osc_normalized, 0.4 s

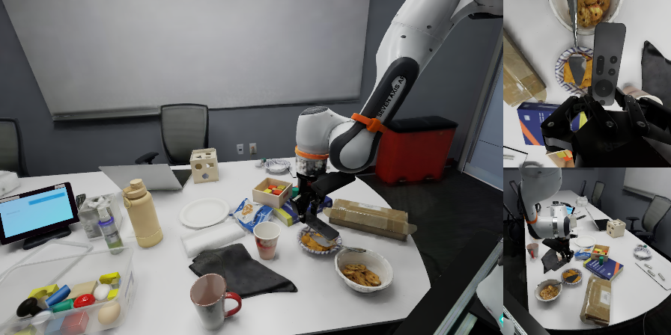R 471 105 143, 3 -1 -100, 1 100 -1, 46. Camera 18 590 630, 77 -48 -42, -56 -83 -7

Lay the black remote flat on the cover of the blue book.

[0.193, -0.210, -0.008, -0.001, 0.004, -0.039, 0.86]
